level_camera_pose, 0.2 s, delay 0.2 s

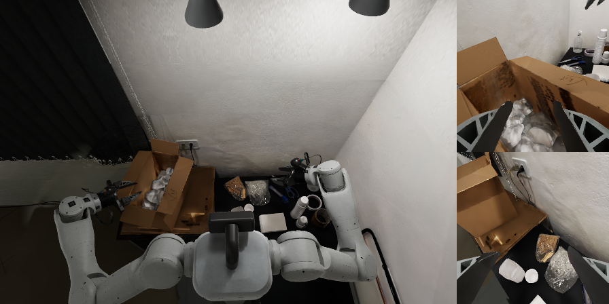R 192 1027 533, -68 63 37, 63 25 73, 82. L -426 1013 467, 70 44 56, 55 16 -82, 50. Camera 1421, -2 84 54, 100 3 0
R548757383432563537563525573082 L394753367570544556555516418050

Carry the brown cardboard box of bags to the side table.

R522754390435571528553515583082 L392758370572563529526514405049
